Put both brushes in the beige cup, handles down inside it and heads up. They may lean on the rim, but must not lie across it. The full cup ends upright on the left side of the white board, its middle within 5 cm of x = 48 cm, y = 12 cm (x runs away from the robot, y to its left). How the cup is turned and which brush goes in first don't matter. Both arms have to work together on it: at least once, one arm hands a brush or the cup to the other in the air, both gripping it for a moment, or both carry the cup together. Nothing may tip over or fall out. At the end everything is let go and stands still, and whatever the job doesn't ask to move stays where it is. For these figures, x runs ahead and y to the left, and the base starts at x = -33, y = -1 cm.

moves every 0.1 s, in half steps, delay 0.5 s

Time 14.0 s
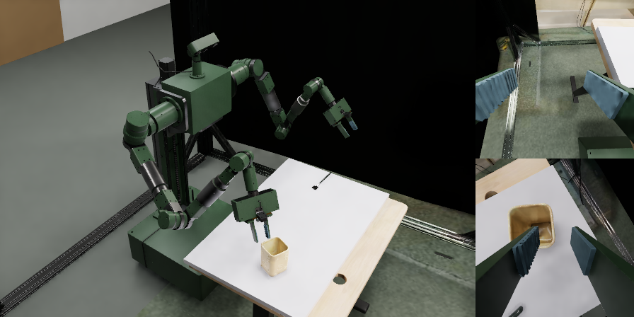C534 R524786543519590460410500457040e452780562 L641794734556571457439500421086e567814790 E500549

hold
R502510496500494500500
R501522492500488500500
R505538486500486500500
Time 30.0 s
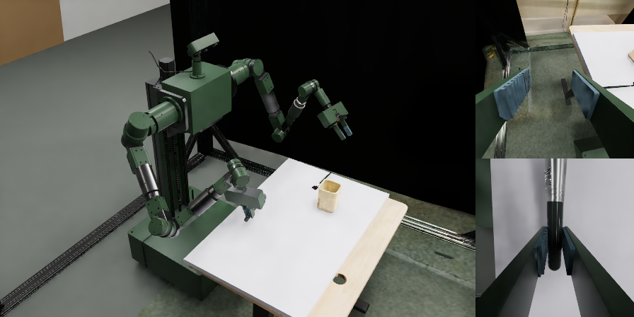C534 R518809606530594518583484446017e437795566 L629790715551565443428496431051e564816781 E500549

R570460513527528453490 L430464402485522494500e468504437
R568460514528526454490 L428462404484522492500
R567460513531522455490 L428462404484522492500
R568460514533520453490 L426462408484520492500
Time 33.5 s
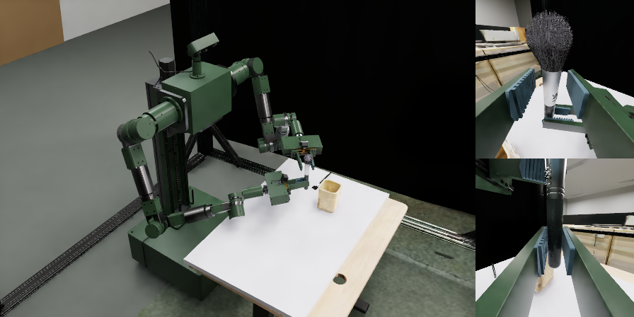C534 R570776614598482508508500400017e423824606 L568759611509517402400500491040e551810735 E500549

L500500500500500500482
hold
hold
hold
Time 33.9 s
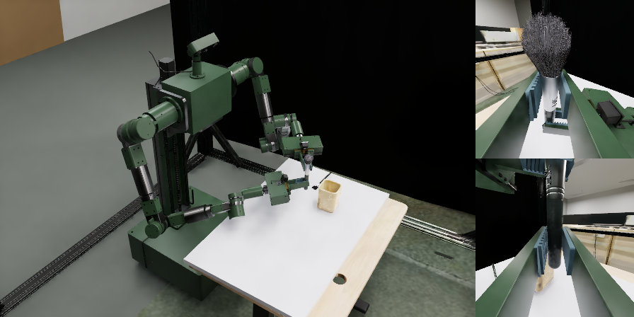C534 R570776614598482508508500400017e423824606 L569759611509517402400501491019e552810735 E500549

hold
R500500500500500500527
R500500500500500500527
R500500500500500500519
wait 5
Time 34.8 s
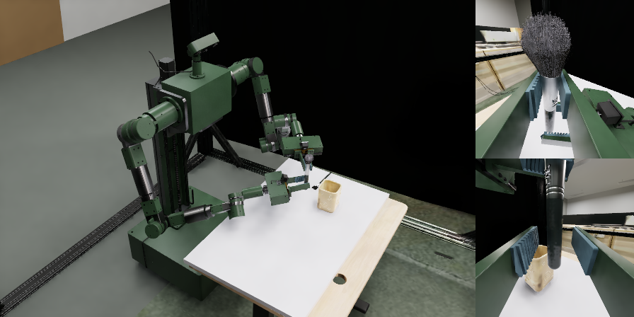C534 R570776614598482508508500400043e423824605 L569759611509517402400500491019e552810735 E500549

R494500499 L513500508500496503490
R487500500 L525502514502490506490
R476504498 L552506526504478509490
R466508498 L576508538504470512490e498504504
R462510496 L596512548505462516490e502502506
R462508496 L609514556505458516490
R470506497 L598510552504460515490
R482504499 L586508546502464513490
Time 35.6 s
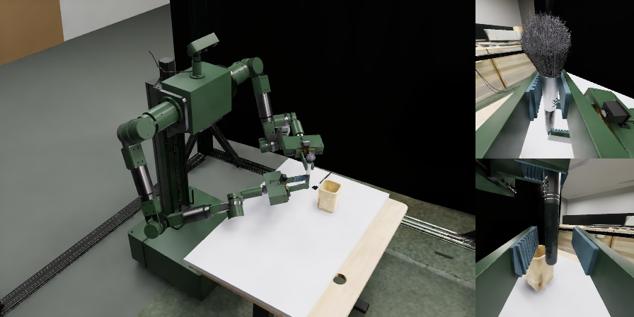C534 R568776614598481508508500400043e420824605 L574759613516519403402497483019e551810735 E500549

R492502499 L558504531500476510490e519494506
L537504520499486506490e532496516
L520502510500494500490
L505500504
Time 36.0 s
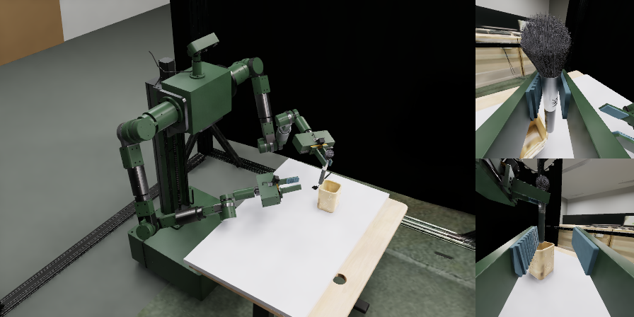C534 R561778613598482508508499400043e414825604 L595761624541525412412487455019e550810735 E500549

hold
hold
L500514500
L500528500
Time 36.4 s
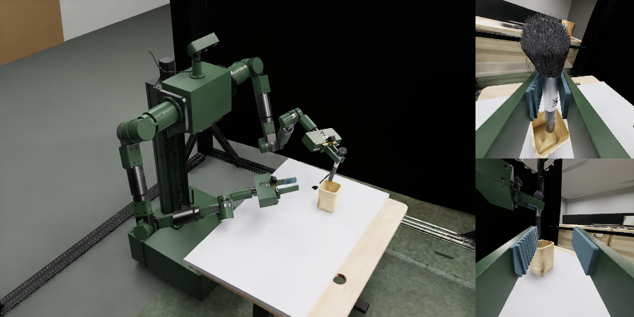C534 R559778613598482508508499400043e412825603 L604763629551527418419482444019e551810735 E500549

L500560500
L500582500e487532552
L500590503e485532554
L500584503502498499490
L500566500
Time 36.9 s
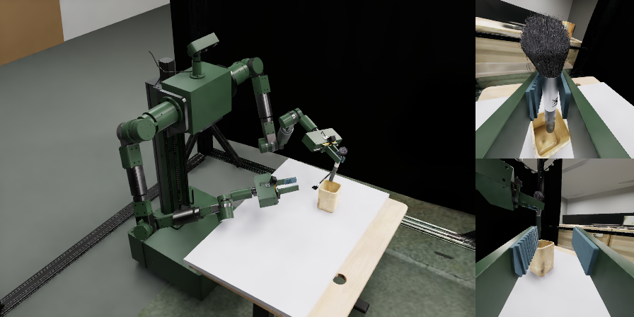C534 R559778613598482508508499400043e412825603 L604765629551527418419482444019e550812738 E500549

L500548500
L500528500
L500516503
L498506501
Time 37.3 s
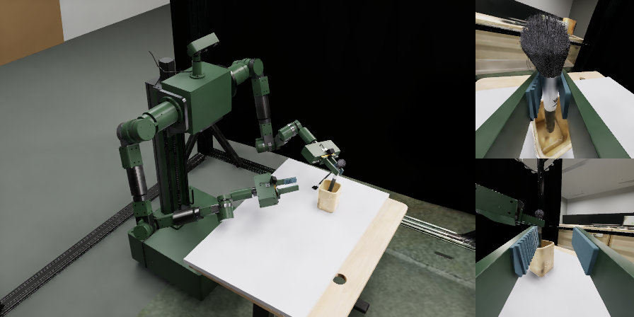C534 R559778613598482508508499400043e412825603 L605782629551527419419483443019e547817746 E500549

hold
hold
hold
L500500500500500500517
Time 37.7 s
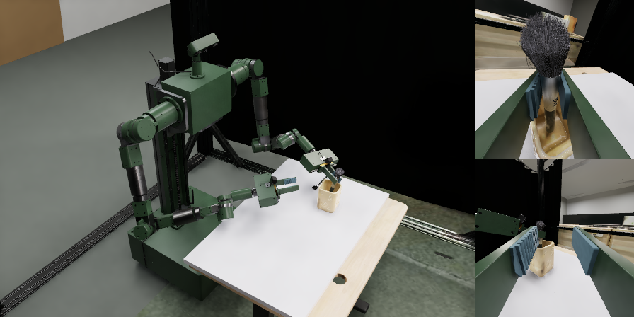C534 R559778613598482508508499400043e412825603 L604789629551527418419483444019e543820749 E500549

L500500500500500500517
L502500499500500500510
hold
hold
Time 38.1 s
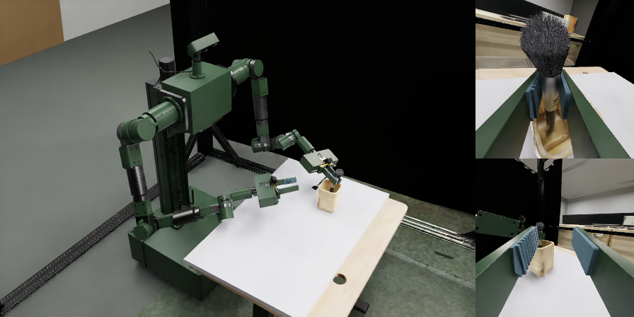C534 R559778613598482508508499400043e412825603 L604789629551527418419483444019e543820750 E500549

hold
hold
hold
hold
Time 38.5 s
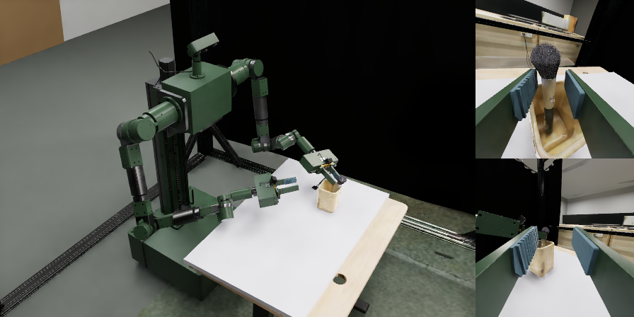C534 R559778613598482508508499400043e412825603 L604789629551527418419483444035e543820750 E500549

hold
L496496508
L491494514
L483490528504502499500
L477490540506502498500
L477490542518504494494
L478494541533506490494
L488494534548512487500
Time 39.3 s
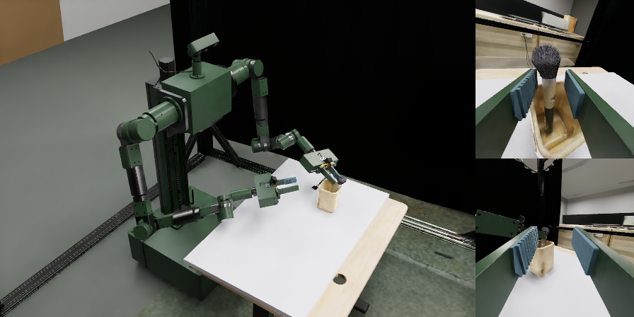C534 R559778613598482508508499400043e412825603 L604789630551527418420482443035e543821751 E500549

L493498528559518486500
L498494524562524486500
L498494524560526487500
L498496524560530490500
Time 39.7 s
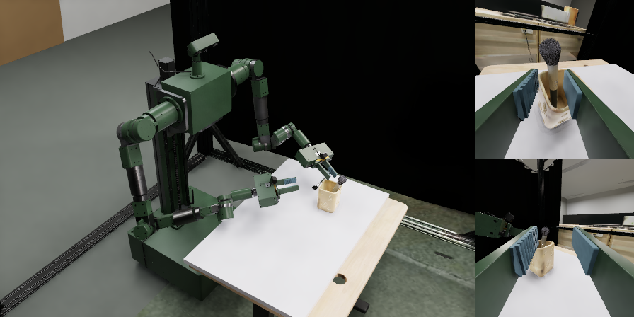C534 R559778613598482508508499400043e412825603 L599788639550536422418494444030e549818751 E500549

L498496524560532493500
L499496526559536496500
L496496525557538500500
L496494525554540502500
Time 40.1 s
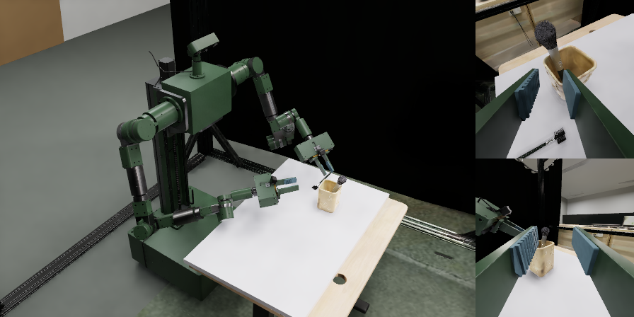C534 R559778613598482508508499400043e412825603 L597788645543564437410524463030e566805743 E500549

L498494524554542505500
L496496525551544512500
L495496524548546514500e540408480
L495504524544542515500e538418491
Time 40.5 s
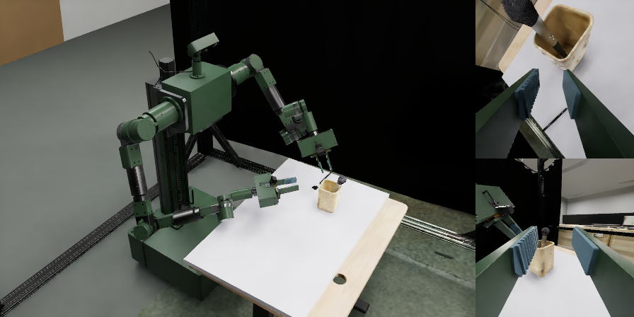C534 R560778613598482508508499400043e412825603 L596790651532587462406535502030e579788734 E500549

L499510528538538514500
L497530530526526511500
L496548528516516508500
L494566529509508506500e517522537
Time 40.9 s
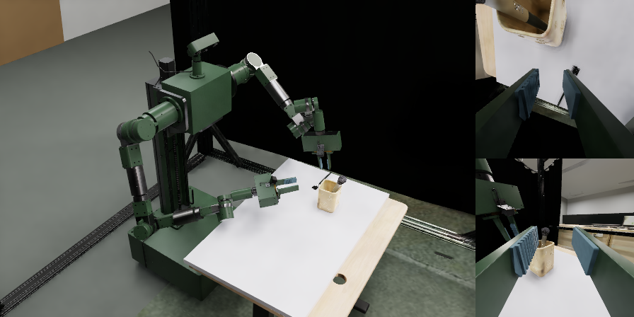C534 R560778613598482508508499400043e412825603 L595789656516598489412519544030e586772728 E500549

L495576531e519532548
L497572530
L495566526
L497546520
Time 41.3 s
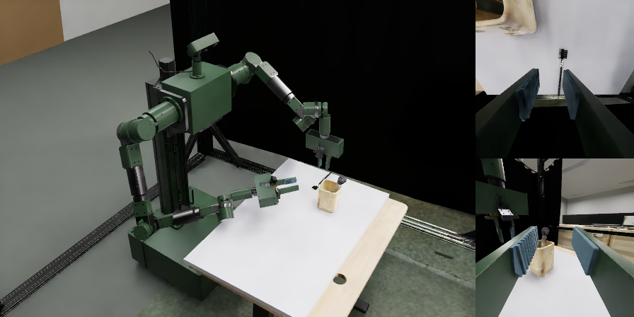C534 R559778613598482508508499400043e412825603 L595795661508599507423501563030e590765728 E500549

L500528513
L501512504
Le508494507
Le506494505
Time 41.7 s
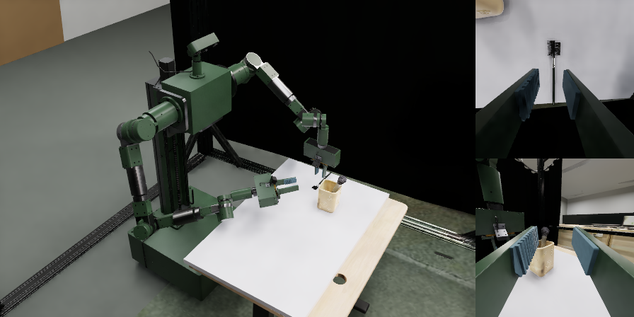C534 R559778613598482508508499400043e412825603 L593810667506599509424499564030e592771735 E500549

hold
hold
hold
L498506497
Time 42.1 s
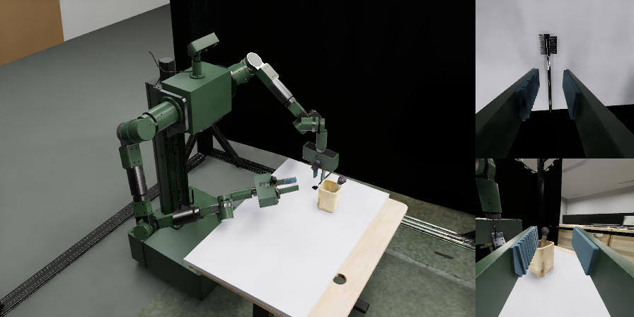C534 R559778613598482508508499400043e412825603 L593814669506599509423499564030e592775737 E500549

L498514491497500500500
L498524491
L500530493
L499524496
L499516498
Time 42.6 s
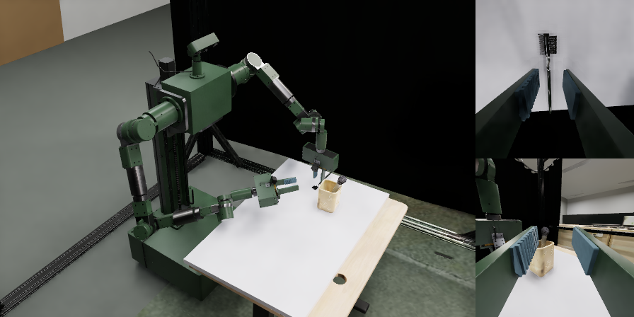C534 R559778613598482508508499400043e412825603 L593814669506599509423499564030e592775738 E500549

L500508500
hold
hold
hold
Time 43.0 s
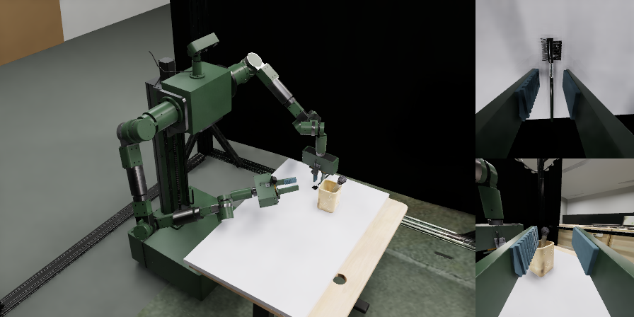C534 R559778613598482508508499400043e412825603 L593819667506599508423500564030e592776738 E500549

hold
L500502500
L500504500
L500506500
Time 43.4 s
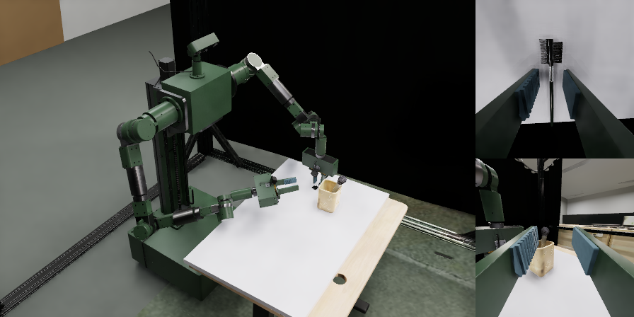C534 R559778613598482508508499400043e412825603 L593820667506600508423500564030e591777738 E500549

hold
Le490512497
L500502500e490514497
L497506500
L500506500
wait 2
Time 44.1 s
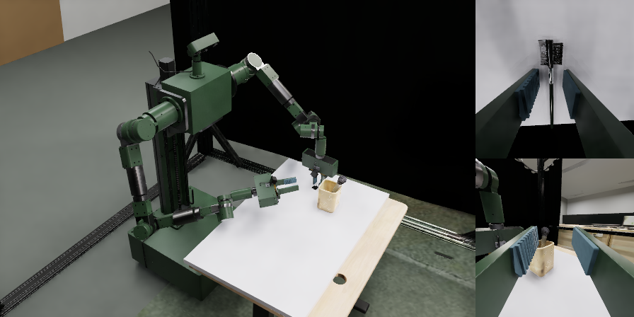C534 R559778613598482508508499400043e412825603 L593821667507599508423500564030e591778738 E500549

hold
L500498500
L498496501
hold
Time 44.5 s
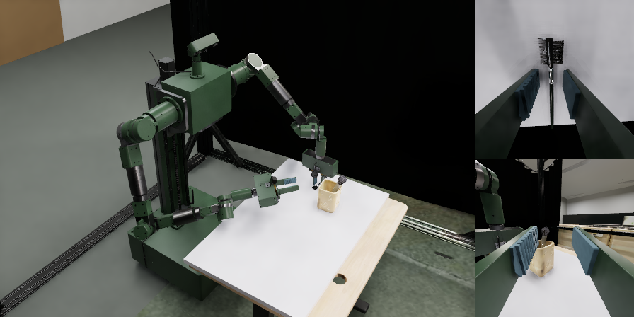C534 R559778613598482508508499400043e412825603 L593821667506599508424500564030e590779738 E500549

L500500500500500500471
L500498500500500500471
L500498500500500500486
hold
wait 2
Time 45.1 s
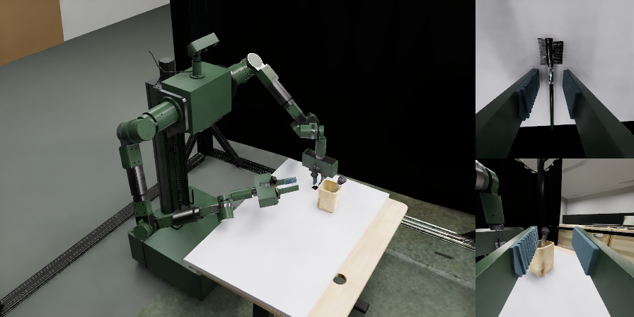C534 R559778613598482508508499400043e412825603 L593821667506599508424500564015e590779738 E500549

L500490500
L502480499
L501458492489492496497
L502442486478484494497
L505434476464476492497
L506430468454470489497
L505428464447468489497
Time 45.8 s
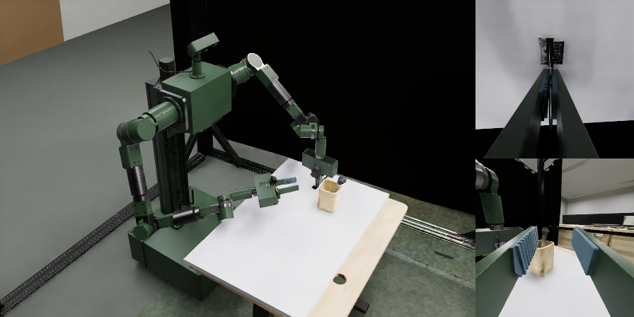C534 R559778613598482508508499400043e412825603 L593820667507599508424500565004e590779739 E500549

L505430464444466492497
L505430464443468497497
L504430462441470501497
L505430464438472504497
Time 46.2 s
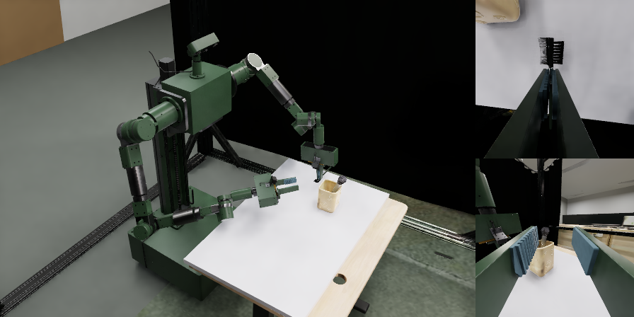C534 R559778613598482508508499400043e412825603 L593806662514598485415519549004e591780742 E500549

L504430465439474505497
L504430465438476511497
L504430462438478514497
L504432465438482517497
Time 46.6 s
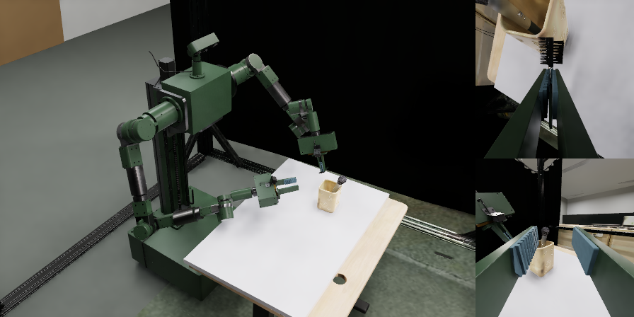C534 R559778613598482508508499400043e412825603 L594791653524583450408535514004e587789747 E500549

L503430463438488517497
L504442455448492517497
L505454446456494515497
L505470436473496507497
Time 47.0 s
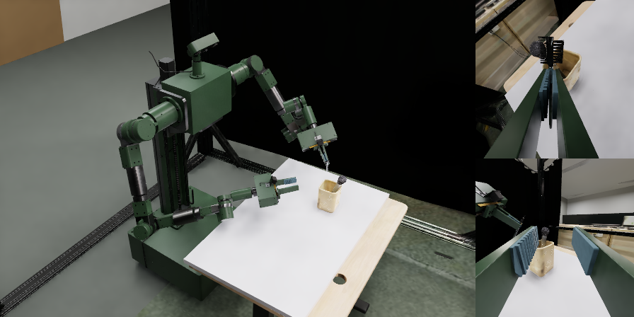C534 R559778613598482508508499400043e412825603 L596776645532555422406528481004e577801751 E500549

L507486432486498505497
L506492448494500502497
L502496466
L501498484
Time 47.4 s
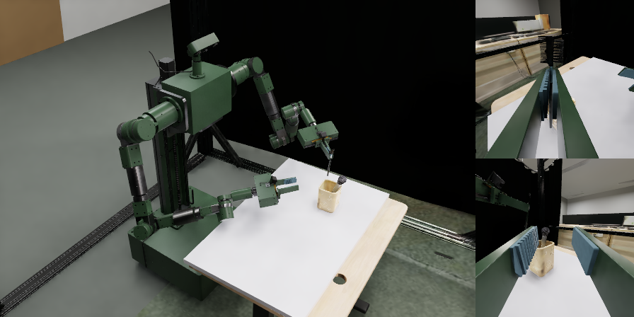C534 R560778613598482508508499400043e412825603 L596762635533523408406506468004e564811750 E500549

L501498494
hold
hold
hold
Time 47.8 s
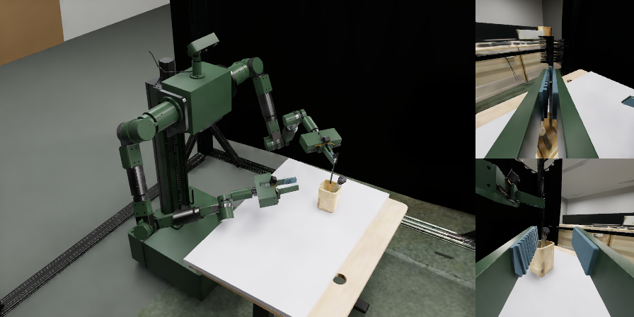C534 R559778613598482508508499400043e412825603 L598761625533519408406502467004e559811744 E500549

hold
L500516500
L500532500
L498564501
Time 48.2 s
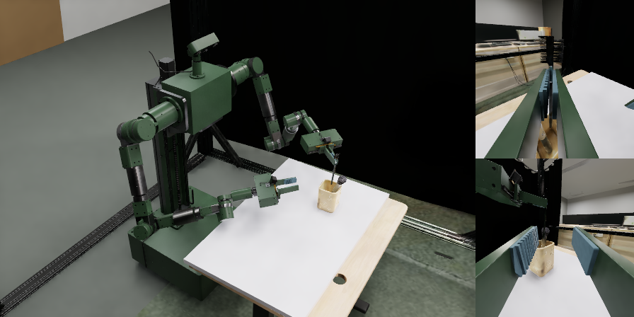C534 R559778613598482508508499400043e412825603 L598761624533519408406502467004e558811744 E500549

L498588501
L500598503
L500592503
L498572501
L498556501
L500534500
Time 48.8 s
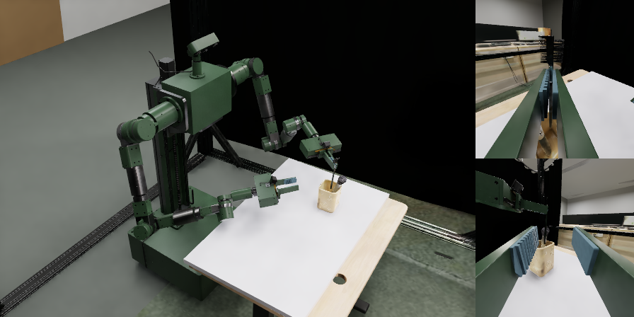C534 R559778613598482508508499400043e412825603 L597772624533518407406501467004e554815748 E500549

L501518502
L500508500
hold
hold
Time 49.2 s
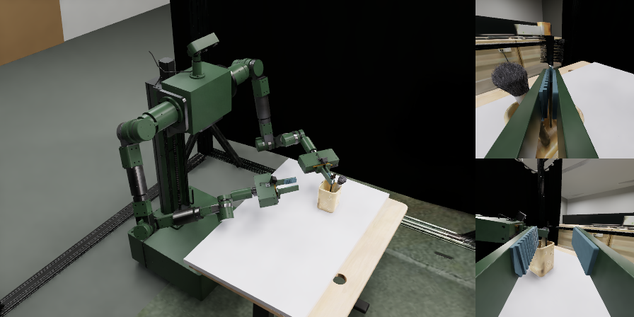C534 R559778613598482508508499400043e412825603 L597787623533518407406501467004e548820755 E500549

hold
L500502500
L500504500
L500506500
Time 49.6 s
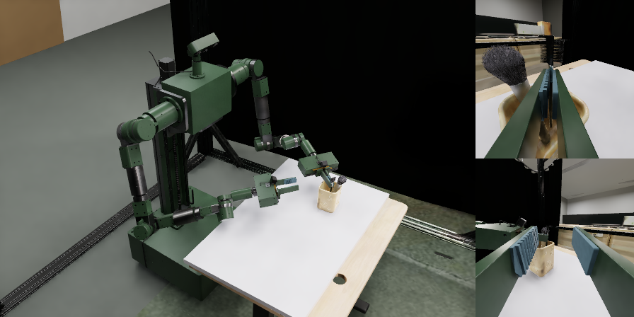C534 R559778613598482508508499400043e412825603 L597790624533518407406501467004e547821756 E500549

L501506502
L501504502
L500504500
L500504500
L500504500
L500504500
L500506500
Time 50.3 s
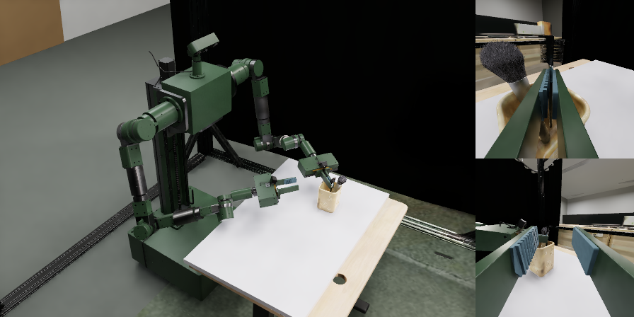C534 R559778613598482508508499400043e412825603 L597791624533518407406501467004e546821756 E500549

L500506500
hold
hold
hold
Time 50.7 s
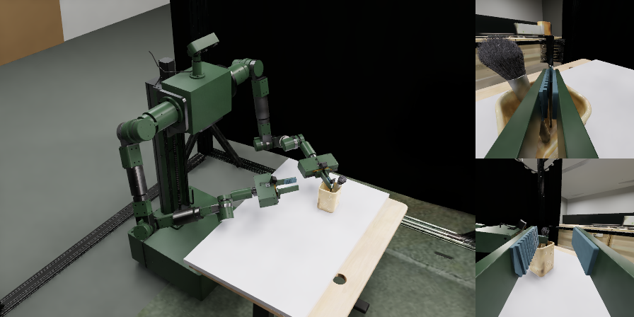C534 R559778613598482508508499400043e412825603 L597791624533518407406501467004e546822757 E500549

hold
L500500500501498502514
L500500500501498502513
L500502500500500500505
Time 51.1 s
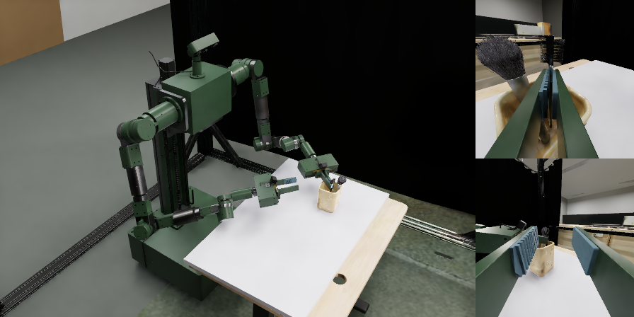C534 R559778613598482508508499400043e412825603 L597791623533517407406501467004e546822757 E500549

L500498500
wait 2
L500498500
L500496500
hold
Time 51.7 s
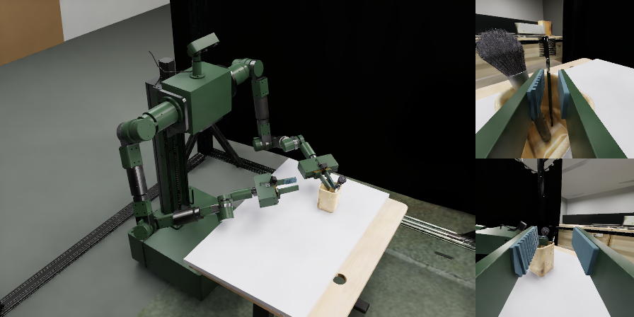C534 R559778613598482508508499400043e412825603 L597792624533518408406501466017e545822757 E500549

hold
L498496507
L495492514
L490486530
L484480542
L479474558
L475470571
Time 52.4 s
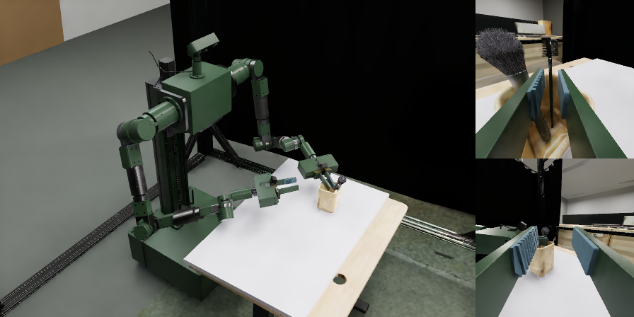C534 R559778613598482508508499400043e412825603 L597792624533518408406501466017e545822758 E500549

L477474572
L477478570
L483486550
L490492533
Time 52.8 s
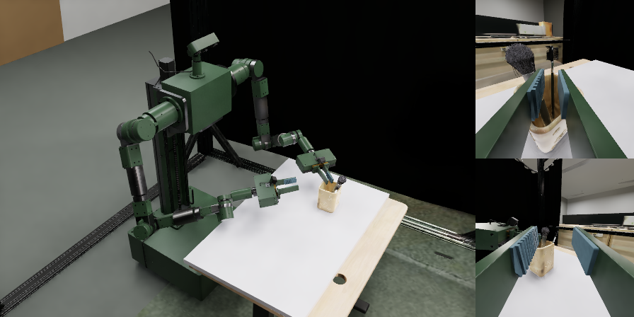C534 R559778613598482508508499400043e412825603 L595787633534518408406501466017e544824762 E500549

L496496515
L498498504
hold
hold
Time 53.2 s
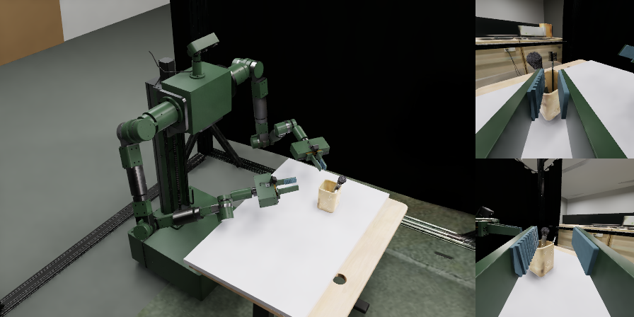C534 R559778613598482508508499400043e412825603 L590782647534518408406501466017e542826769 E500549

hold
hold
hold
hold
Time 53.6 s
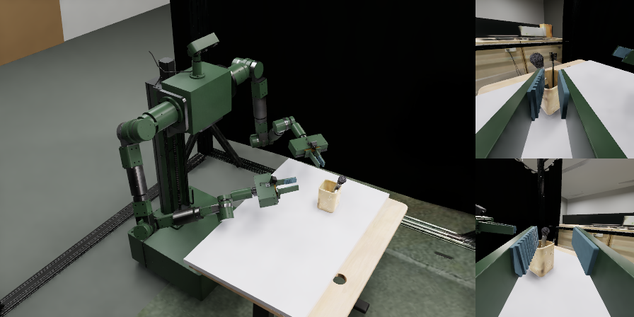C534 R559778613598482508508499400043e412825603 L589782649534518408406501466017e542826772 E500549

hold
hold
hold
hold
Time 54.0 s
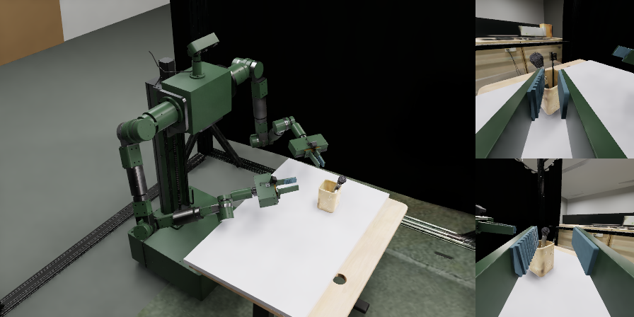C534 R559778613598482508508499400043e412825603 L589782649534518408406501466017e542826772 E500549

hold
hold
hold
hold
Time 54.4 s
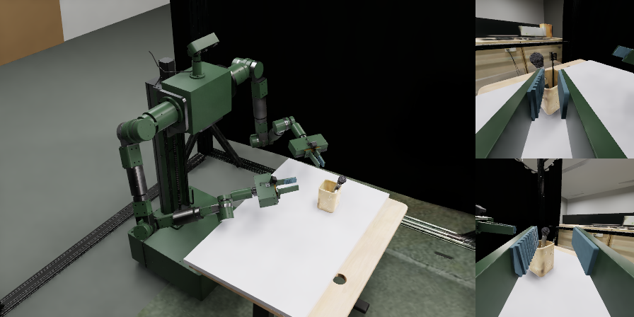C534 R559778613598482508508499400043e412825603 L589782649534518408406501466017e542826772 E500549

done
